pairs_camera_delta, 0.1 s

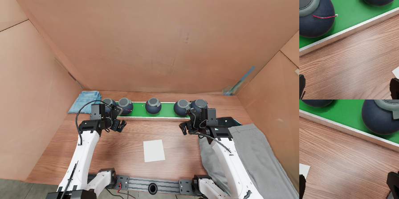R 228 148 688, -23 6 97, 93 -28 24, 94. L -190 134 705, 31 7 95, 88 35 -31, 94. Camera 850, -1 -65 -76

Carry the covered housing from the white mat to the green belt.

done
